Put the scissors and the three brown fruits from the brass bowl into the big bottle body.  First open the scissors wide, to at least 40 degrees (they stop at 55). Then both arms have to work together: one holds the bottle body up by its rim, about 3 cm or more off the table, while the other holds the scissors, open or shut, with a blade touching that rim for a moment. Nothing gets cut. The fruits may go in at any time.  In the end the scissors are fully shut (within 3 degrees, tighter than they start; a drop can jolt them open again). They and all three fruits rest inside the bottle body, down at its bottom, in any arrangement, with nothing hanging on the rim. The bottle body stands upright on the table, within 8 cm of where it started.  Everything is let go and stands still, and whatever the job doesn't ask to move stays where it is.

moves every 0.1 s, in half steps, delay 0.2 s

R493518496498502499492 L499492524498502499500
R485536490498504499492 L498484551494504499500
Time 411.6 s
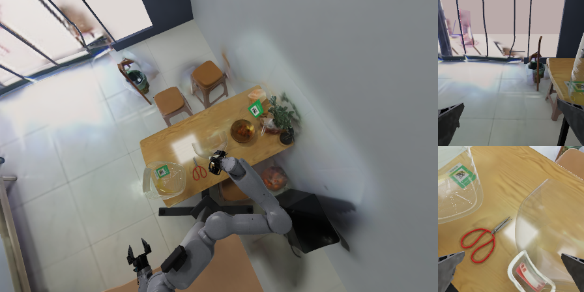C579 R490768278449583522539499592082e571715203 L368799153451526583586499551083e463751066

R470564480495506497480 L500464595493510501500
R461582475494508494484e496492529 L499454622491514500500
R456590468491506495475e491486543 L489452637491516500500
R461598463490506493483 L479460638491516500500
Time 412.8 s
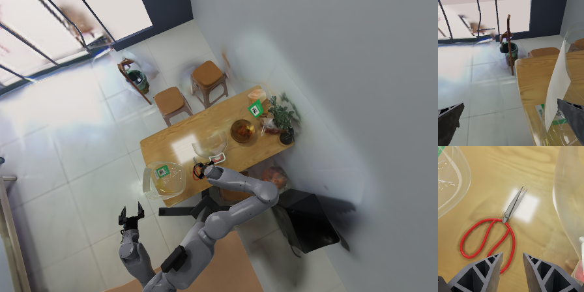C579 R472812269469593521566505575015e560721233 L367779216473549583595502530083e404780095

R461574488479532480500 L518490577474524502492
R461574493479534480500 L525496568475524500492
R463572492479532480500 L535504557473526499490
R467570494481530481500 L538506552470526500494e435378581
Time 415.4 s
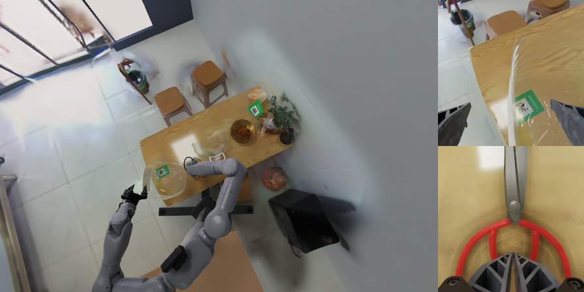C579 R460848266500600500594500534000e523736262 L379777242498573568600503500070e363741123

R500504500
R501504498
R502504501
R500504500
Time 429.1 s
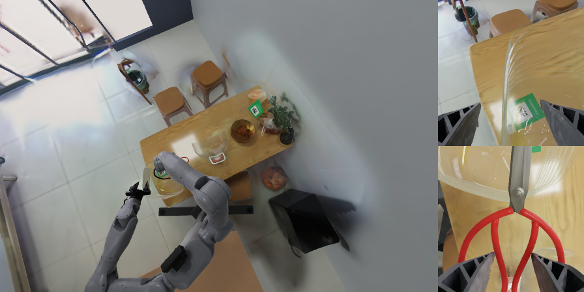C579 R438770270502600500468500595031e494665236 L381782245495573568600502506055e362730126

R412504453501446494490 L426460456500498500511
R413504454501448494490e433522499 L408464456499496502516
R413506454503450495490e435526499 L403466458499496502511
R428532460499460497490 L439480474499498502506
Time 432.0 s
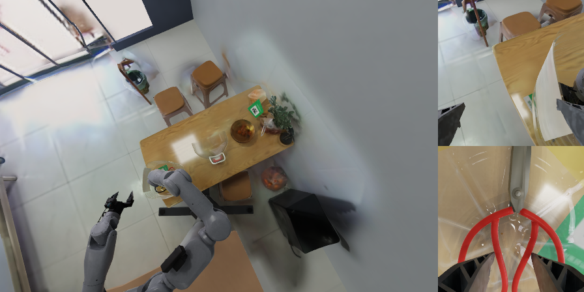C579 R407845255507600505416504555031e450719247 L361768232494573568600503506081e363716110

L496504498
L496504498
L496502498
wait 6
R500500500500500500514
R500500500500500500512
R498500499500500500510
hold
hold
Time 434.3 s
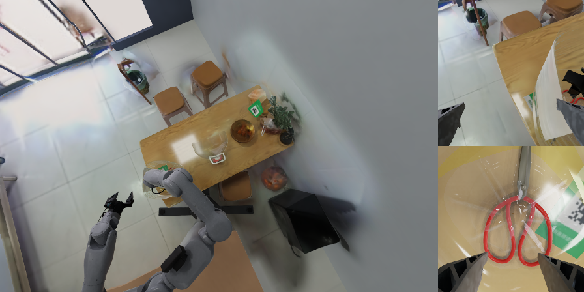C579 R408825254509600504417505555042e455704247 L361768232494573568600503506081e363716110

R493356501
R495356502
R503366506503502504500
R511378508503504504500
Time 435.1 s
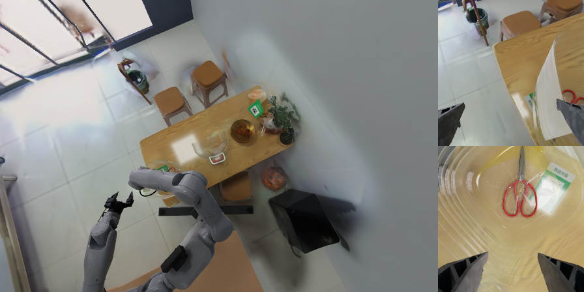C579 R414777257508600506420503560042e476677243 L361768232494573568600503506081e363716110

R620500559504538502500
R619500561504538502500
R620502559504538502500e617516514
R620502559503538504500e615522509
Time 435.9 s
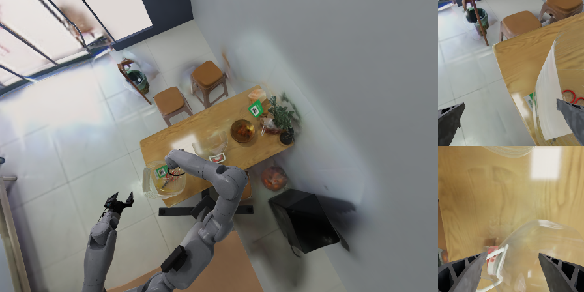C579 R460776281510599508460497591045e516677247 L361768232494573568600503506081e363716110

R615502561504538502500
R614502562505540503500
R617502562505540503500
R618502564505538503500
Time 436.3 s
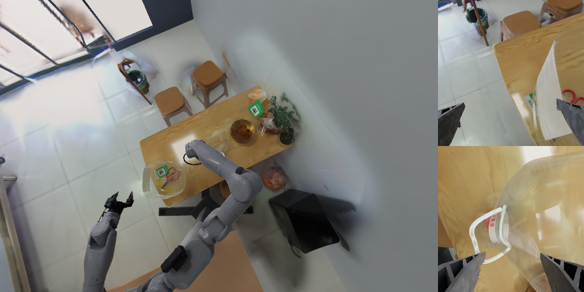C579 R484778293512599508485494599046e530680243 L361768232494573568600503506081e363716110

R613512564507538504500
R610522561509540505500
R601540558508542506500e524528506
R594552557509544509500e520538513
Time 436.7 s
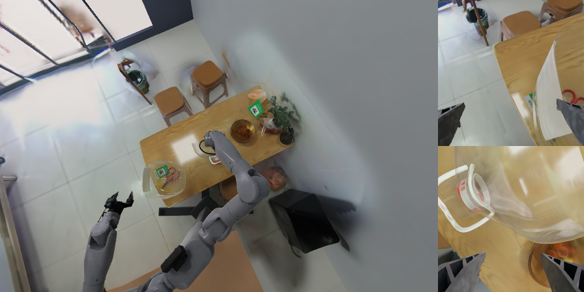C579 R508779305513599509513490599046e538684241 L361768232494573568600503506081e363716110

R589572554511546510500
R583586553512548511500
R573596550513548514500
R570602548513548514500
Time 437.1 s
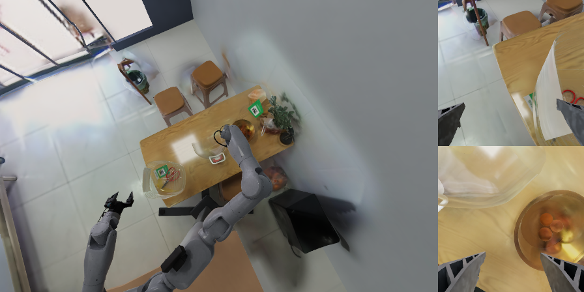C579 R527791318511599513544483588046e543692243 L361768232494573568600503506081e363716110

R570606548513548514500
R569606550513550514500e503594524
R563602547513548514500e497598523
R563602540512546511500
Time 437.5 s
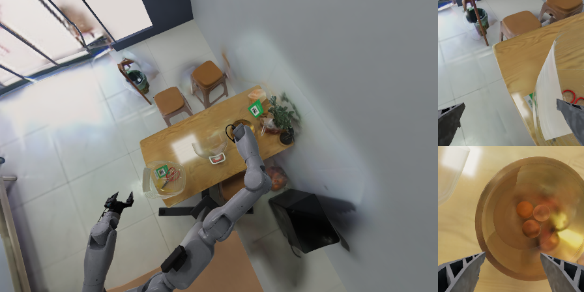C579 R542810328508598521573480566046e547710247 L361768232494573568600503506081e363716110

R538592527507540508500
R514578516505536507500
R495544509503520506500
R490518502500506504500
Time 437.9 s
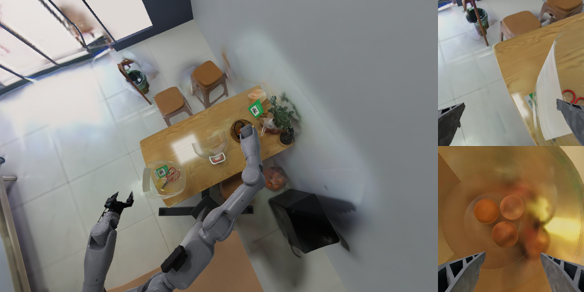C579 R555827336511596525590480539046e546728250 L361768232494573568600503506081e363716110

R494500503
R494498503
R495498502
R496498503
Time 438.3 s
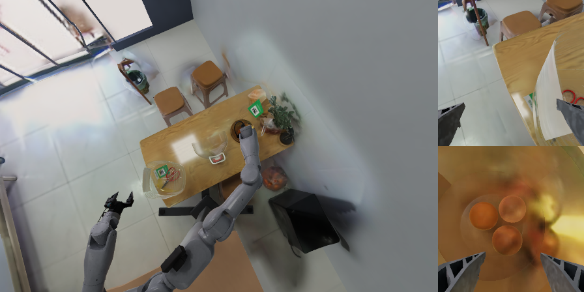C579 R554831336510596525592482533046e545733250 L361768232494573568600503506081e363716110

R496498503
R496498503
R496498503
R496498503
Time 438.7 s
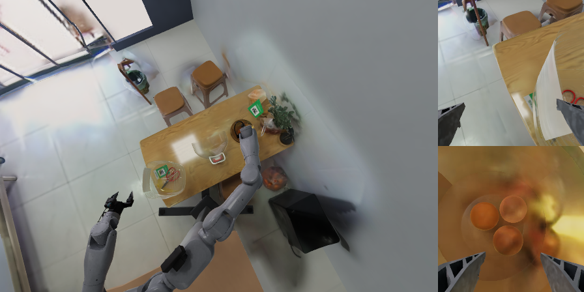C579 R554831336510596525593482533046e545734251 L361768232494573568600503506081e363716110

R496498503
hold
R499508502
R501518503
R501538503
R498550504
R496552503
R496546503
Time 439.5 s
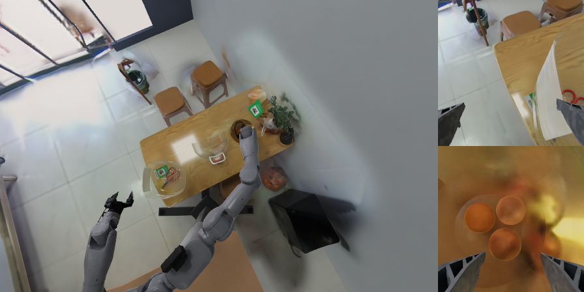C579 R555835337510596525592481534046e543738251 L361768232494573568600503506081e363716110

R496540503
R495536502
R495524502
R496514500
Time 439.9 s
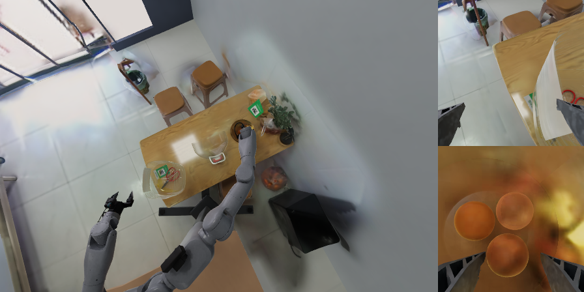C579 R555843338510596525592482533046e538746252 L361768232494573568600503506081e363716110

R497506501499500502460
R501504498498498499460
R500502500500500500467
R498502499500500500467
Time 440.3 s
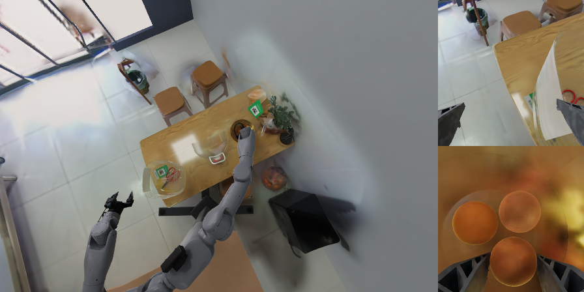C579 R555846338509596525593483533034e535749253 L361768232494573568600503506081e363716110

R499502497500500500467
hold
R504500497
hold
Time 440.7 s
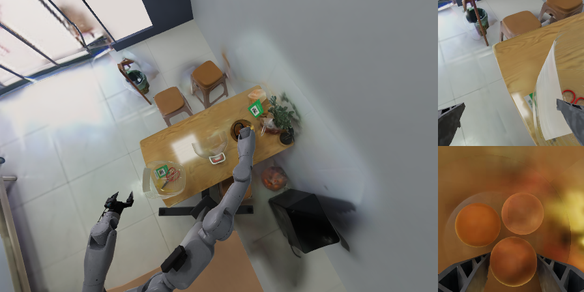C579 R554846338509596525593483533034e535749253 L361768232494573568600503506081e363716110

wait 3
R501480498498494499490
R498458495498490499490
R497422492501484498490
R499400486499478497490
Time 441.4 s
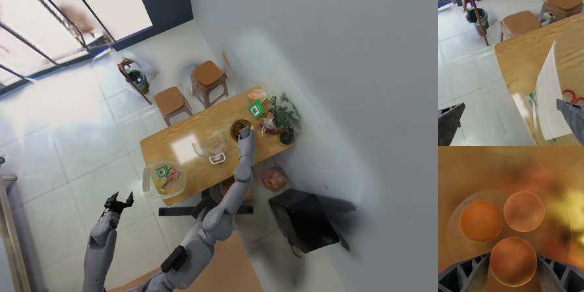C579 R554844337508597524592483535034e537746252 L361768232494573568600503506081e363716110

R491388475493470492490
R474388468490464488490
R452392459485458485490
R439392452482454483490
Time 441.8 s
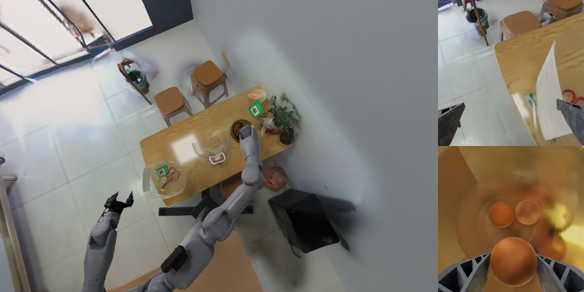C579 R550826333505597523585483551034e546726250 L361768232494573568600503506081e363716110

R428390453482454486490e472384494
R425390454482454486490e454382496
R431396450481452481490
R428400448480452483490
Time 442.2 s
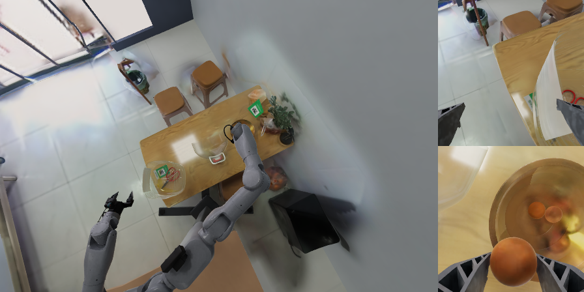C579 R536805323508599512563485576034e544705248 L361768232494573568600503506081e363716110

R419410448483454484490
R413420450487456486490
R403440444489460492490
R398452444490462493490e446444483
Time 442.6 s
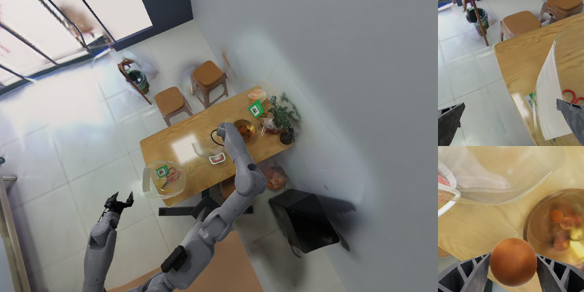C579 R521786313517599503534491594034e534687246 L361768232494573568600503506081e363716110

R390470438493466496490e447454488
R384480437495468497490
R383488434495468497490
R381492435496468498490
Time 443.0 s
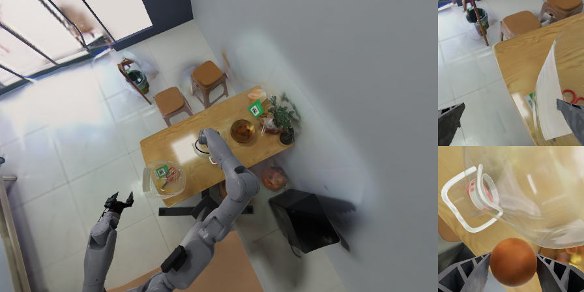C579 R499778301519598502509497600034e524677244 L361768232494573568600503506081e363716110

R381494435496468500490
R379494434494470499490
R379494434495470497490
R382496433496468498490
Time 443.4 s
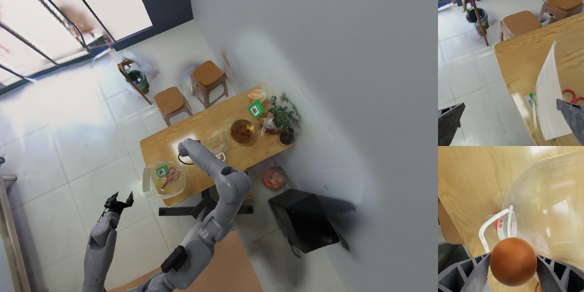C579 R475776288519598503488500599034e514673244 L361768232494573568600503506081e363716110

R382496433496468500490e408484490
R382496433494470499490e399486485
R381492439497468496490
R379494438496468498490
